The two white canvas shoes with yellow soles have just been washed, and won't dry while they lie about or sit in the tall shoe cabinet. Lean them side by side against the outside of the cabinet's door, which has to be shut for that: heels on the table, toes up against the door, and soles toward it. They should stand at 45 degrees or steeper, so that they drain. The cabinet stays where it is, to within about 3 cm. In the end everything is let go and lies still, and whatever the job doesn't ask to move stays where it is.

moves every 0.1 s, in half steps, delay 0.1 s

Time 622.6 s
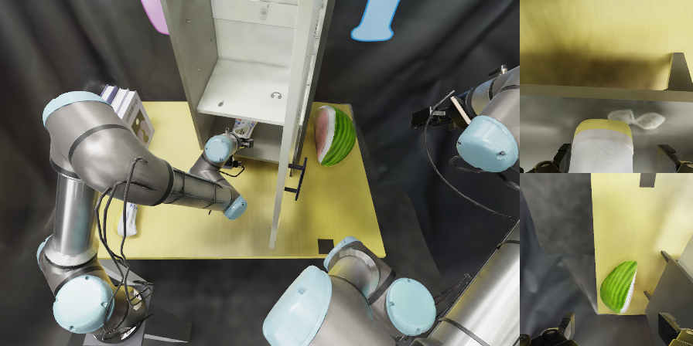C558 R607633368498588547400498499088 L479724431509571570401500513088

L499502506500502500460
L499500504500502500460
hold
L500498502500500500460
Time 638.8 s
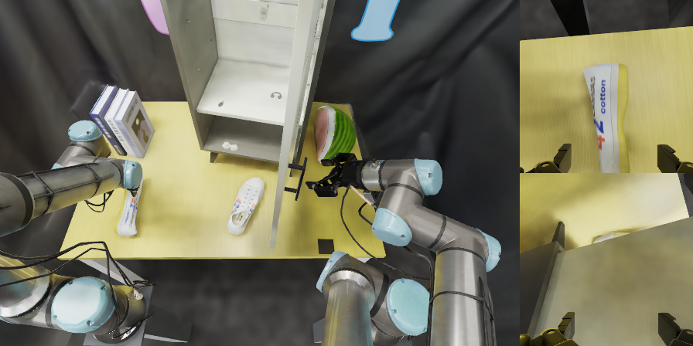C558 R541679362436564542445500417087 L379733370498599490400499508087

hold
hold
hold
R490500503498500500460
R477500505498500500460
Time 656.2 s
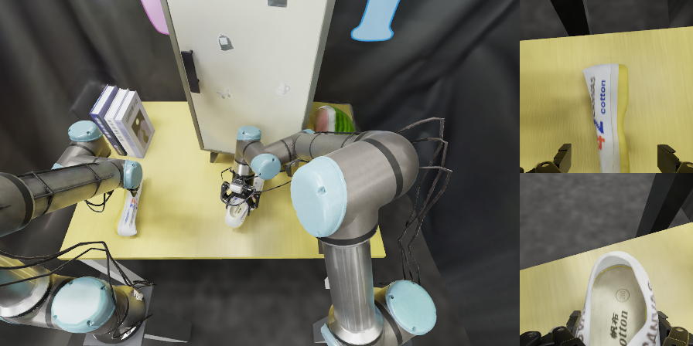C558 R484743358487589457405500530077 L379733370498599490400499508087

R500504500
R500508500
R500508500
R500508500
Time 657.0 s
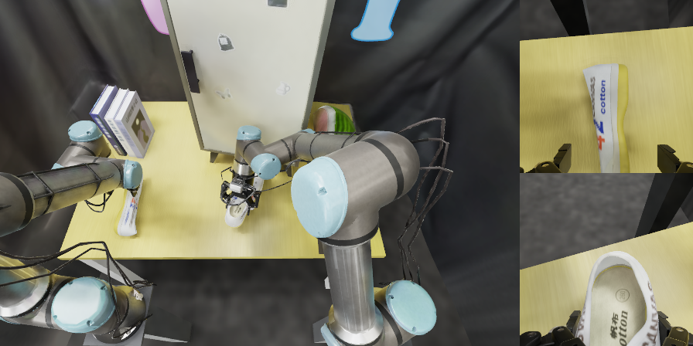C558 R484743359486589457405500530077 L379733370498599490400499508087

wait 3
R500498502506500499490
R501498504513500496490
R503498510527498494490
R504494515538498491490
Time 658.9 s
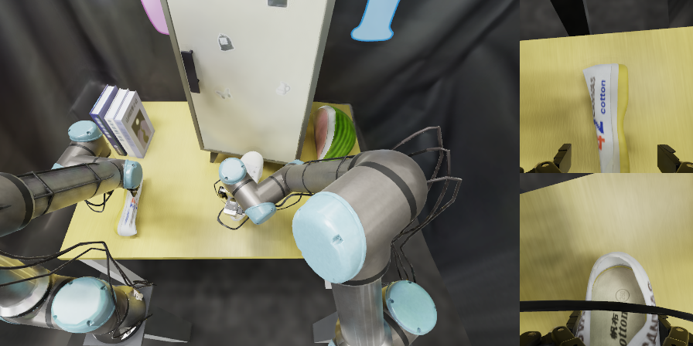C558 R486743369503598520403498524077 L379733370498599490400499508087

R508506542529498492490
R507506539527498494490
R507506537525498495490
R507506535523498495490
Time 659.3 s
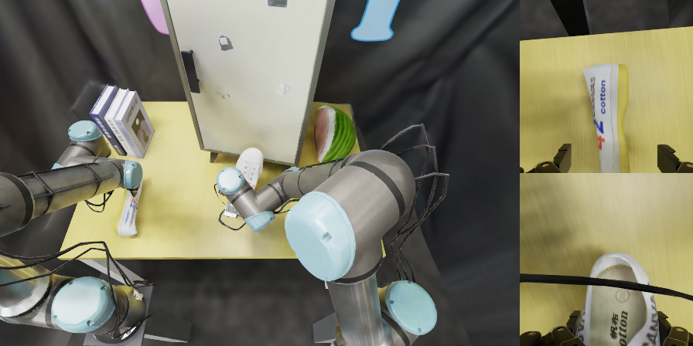C558 R487744374506594534403498523077 L379733370498599490400499508087

R507506533521498495490
R506504531519498495490
R506504527517498496490
R505504523515500496490
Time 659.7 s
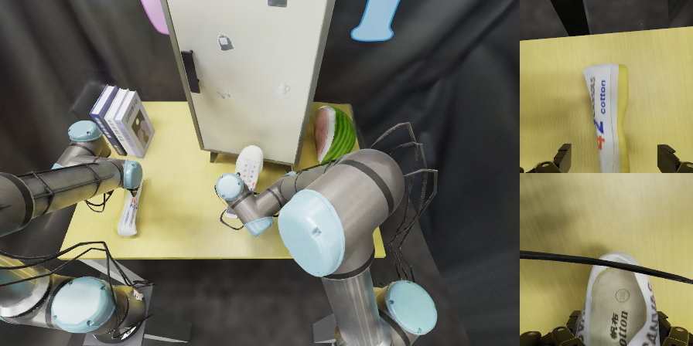C558 R488744378507591541402498522077 L379733370498599490400499508087

R505504521512500498490
R503504521512500498490
R503502519510500497490
R503502519510498497490
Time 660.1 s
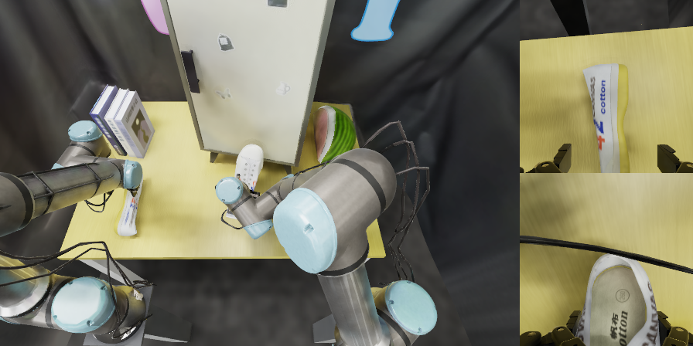C558 R488745380508588546402498522077 L379733370498599490400499508087

R504502517510498497490
R502502514508498497490
R502502512508500497490
R502502512508500499490
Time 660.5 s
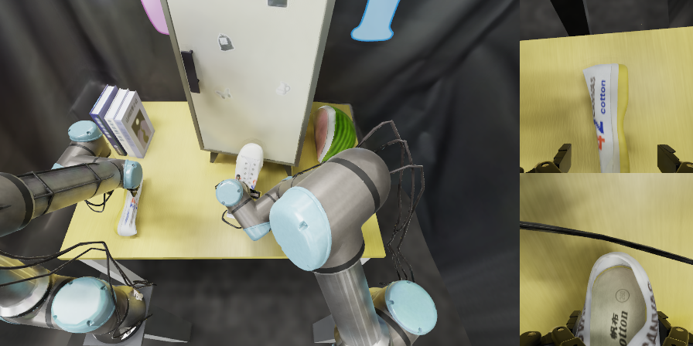C558 R489745382509586549402498521077 L379733370498599490400499508087

R502502512506500499490
R502500512506500499490
R503500510506500499490
R503500510506500499490
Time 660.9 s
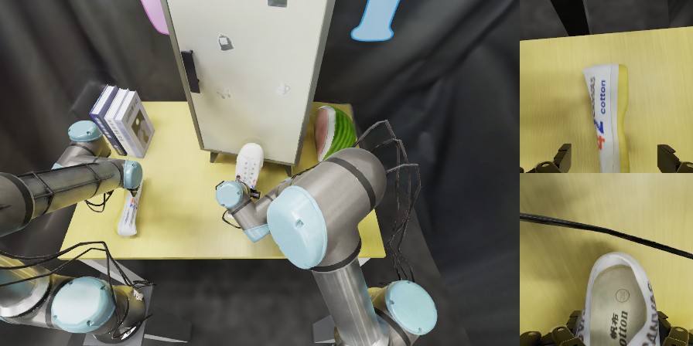C558 R489746383510585552402498521077 L379733370498599490400499508087

R501500510506500499490
R501500510506498499490
R501500510
R501500510506498499490
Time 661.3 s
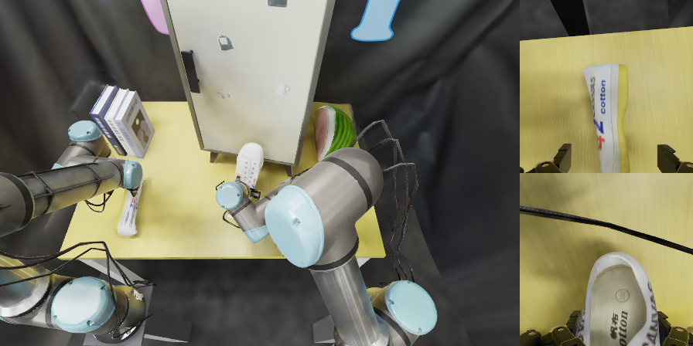C558 R489746384510584554402498521077 L379733370498599490400499508087

R501500510
R503500510506500499490
R501500508
R501500506
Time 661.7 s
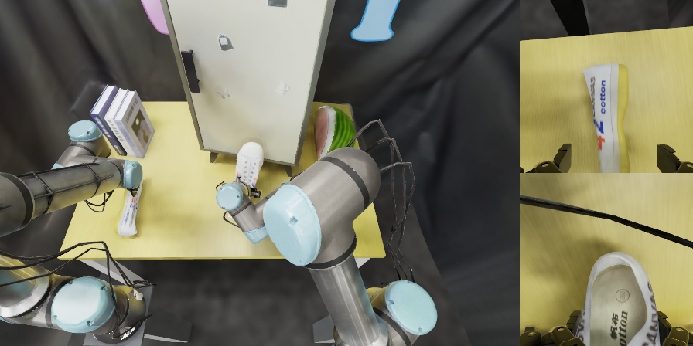C558 R489746385510583556402498520077 L379733370498599490400499508087

hold
hold
hold
hold
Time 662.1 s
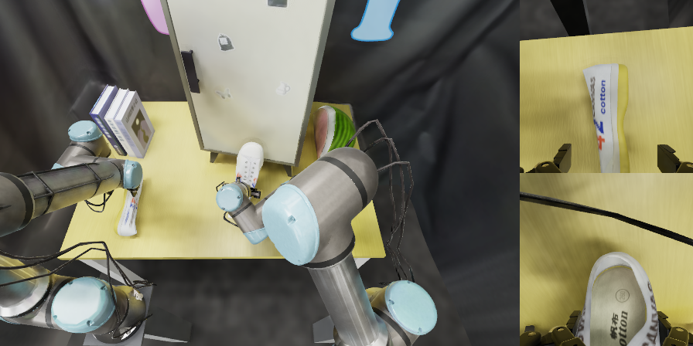C558 R489746386510582556402498520077 L379733370498599490400499508087

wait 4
R500500500
R502502502
R501502504
R501504506
R501504508
R503504508
R503504508
R503504507
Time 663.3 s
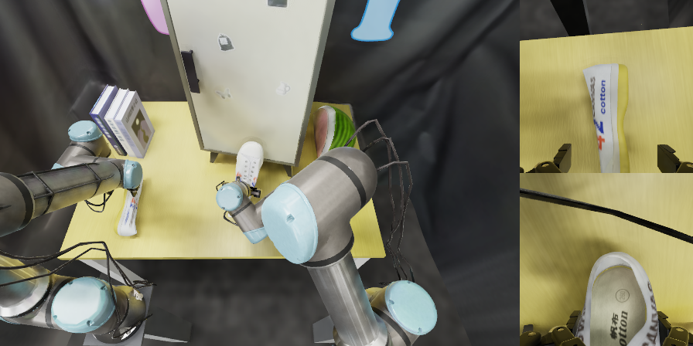C558 R489746387510582557402498520077 L379733370498599490400499508087

R503504507
R503506507
R503506508
R503506508
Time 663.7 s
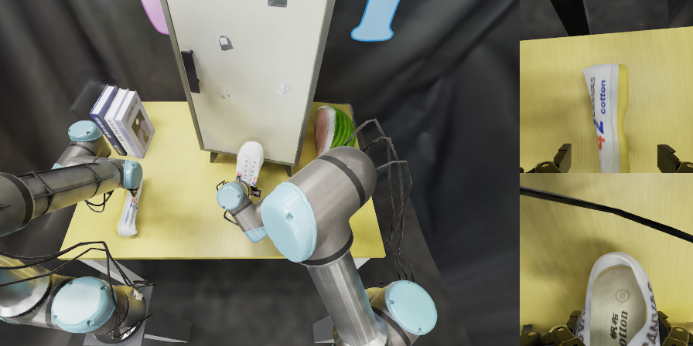C558 R490747388510582557402498520077 L379733370498599490400499508087

R501504506
R501504504
R501506504
R502508502
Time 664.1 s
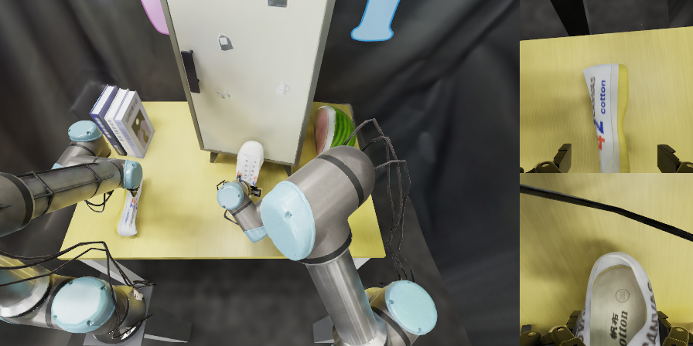C558 R490747388510582557402498520077 L379733370498599490400499508087

R502508502
R502508502
R502508502
R502508502
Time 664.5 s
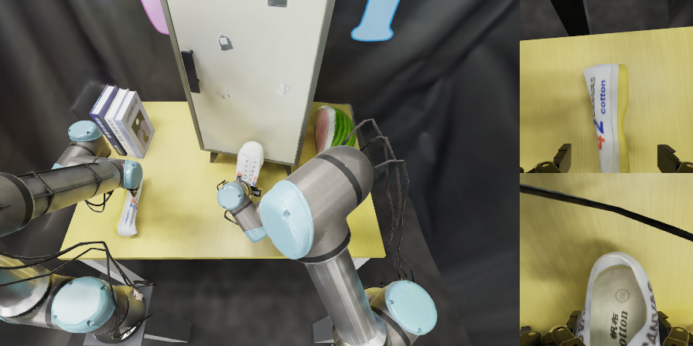C558 R490748388510582557402498520077 L379733370498599490400499508087

R502508502
R500508500
R500508500
R500508500
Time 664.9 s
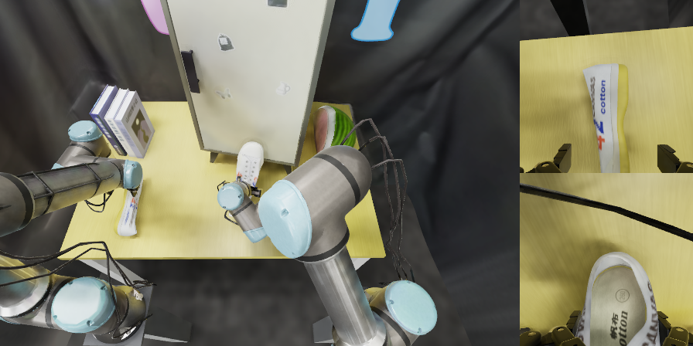C558 R490749389510582557402498520077 L379733370498599490400499508087

R500508500
R502508500
R502510500
R502510500
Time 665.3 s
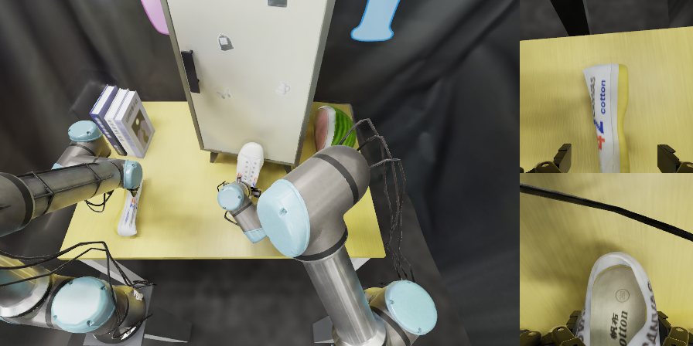C558 R490750389510582557402498520077 L379733370498599490400499508087

R500510500
R500500500
hold
hold
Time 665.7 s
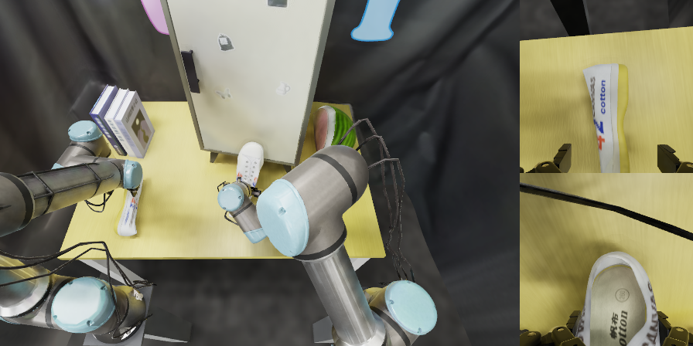C558 R490750389510581557402498520077 L379733370498599490400499508087

R500496498
R502494498
R502494498
R502494498
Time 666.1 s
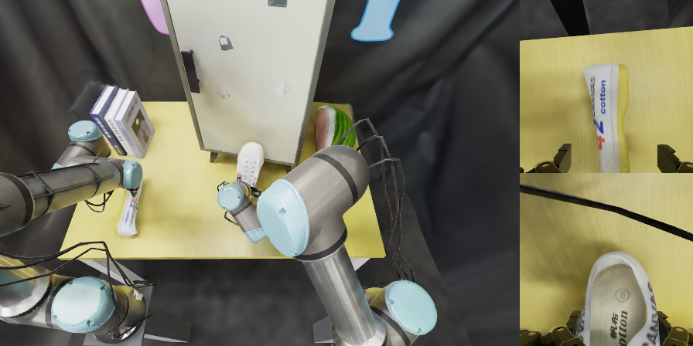C558 R490750389510582557402498520076 L379733370498599490400499508088

R502496498
hold
R502498500502500500514
R502500500502500500511
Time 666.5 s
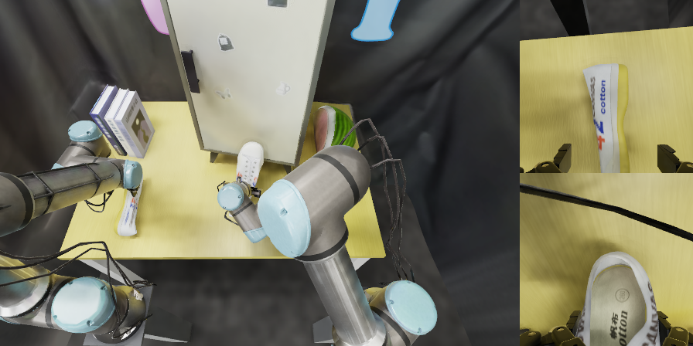C558 R490749389510582557402498520076 L379733370498599490400499508088

R502500500502500500511
R500500500502500500511
R500502500500500500511
hold
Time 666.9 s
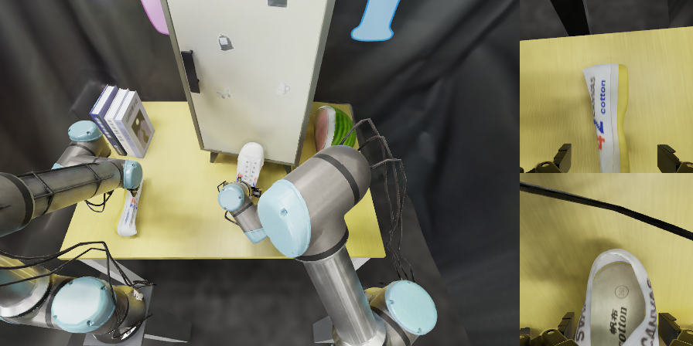C558 R490749389510581558402498520088 L379733370498599490400499508088

R500504498
hold
hold
hold
hold
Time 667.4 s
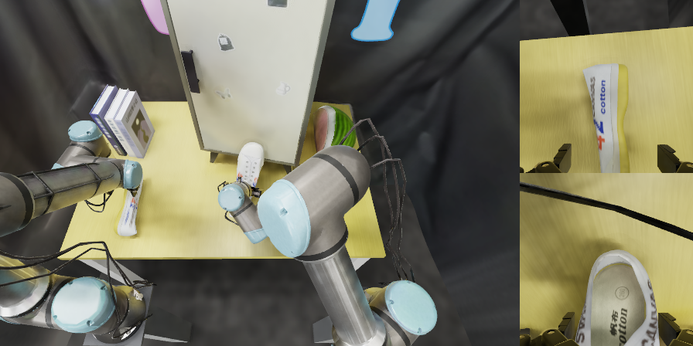C558 R490749389510581557402498520087 L379733370498599490400499508088

hold
R496474485
R493450467
R493414447
R496388431
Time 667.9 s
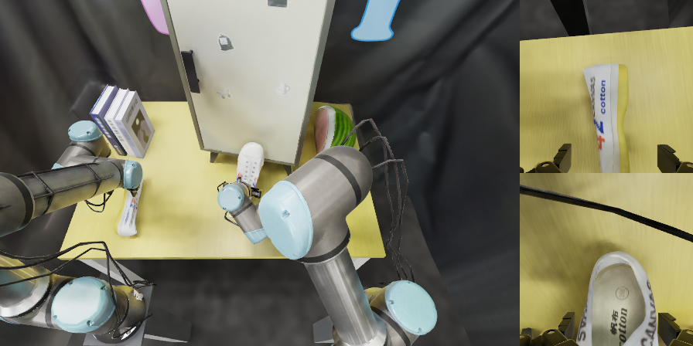C558 R490747387510582557402498520087 L379733370498599490400499508088

R518370430500496500500
R540358433498494502500
R563350440496492501500
R578346446494490501500
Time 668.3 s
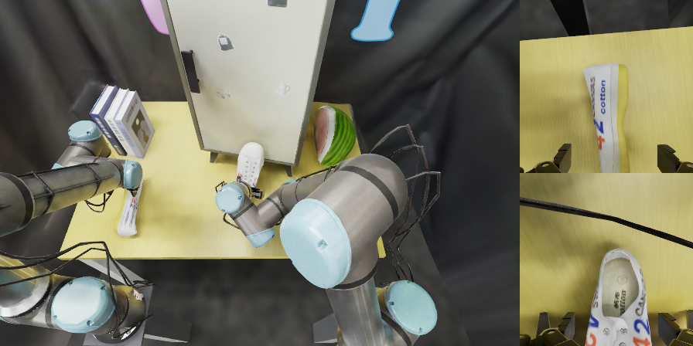C558 R492731378509582556402498518087 L379733370498599490400499508088

R566382461496492501500
R572382464496492501500
R576378462496492501500
R586366462496490501500
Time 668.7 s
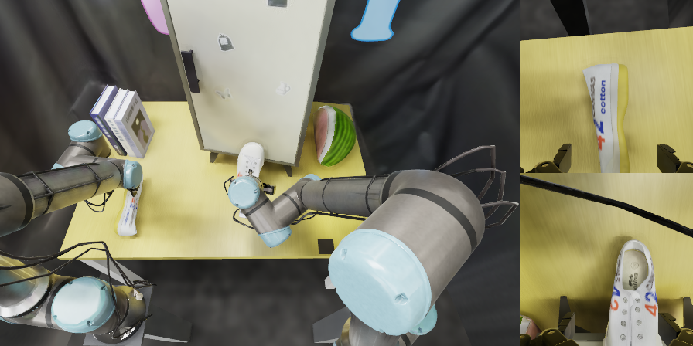C558 R500717374507583555401498515087 L379733370498599490400499508088

R593354457494490501500
R597350455494488501500
R576384464496490501500
R576384464496490501500
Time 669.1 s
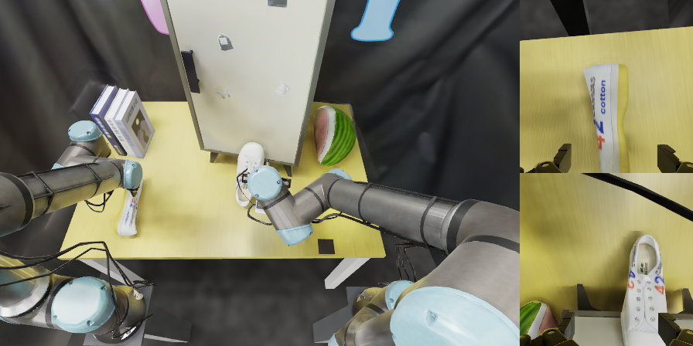C558 R510700369504585553401498511087 L379733370498599490400499508088

R554418473498494502500
R539442481
R522466489
R513482494
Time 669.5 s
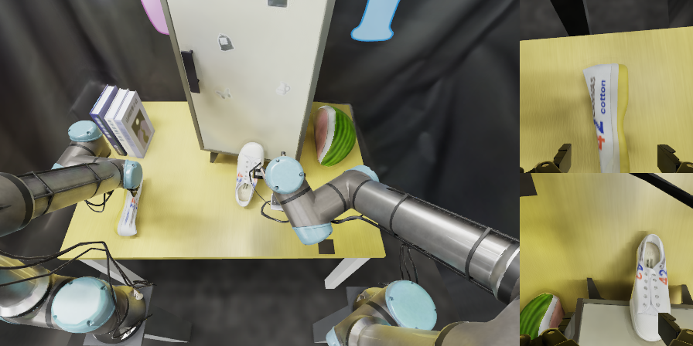C558 R517689366502585552400498508087 L379733370498599490400499508088

R507490497
R504496499
R502498500
hold
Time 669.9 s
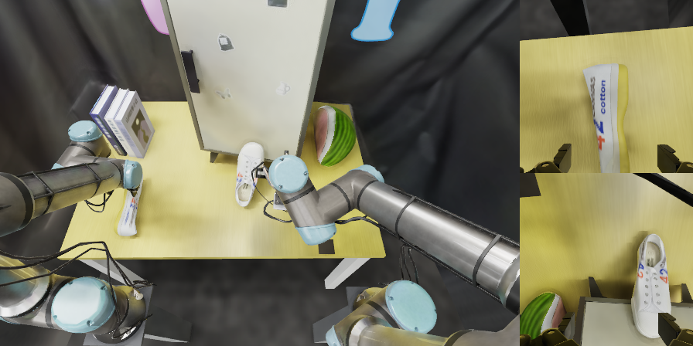C558 R518688365502585552400497508087 L379733370498599490400499508088

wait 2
L500510498494500501500
L500520498486502502500
L500532498480502501500
L500540498473502502500
L500544498471502502500
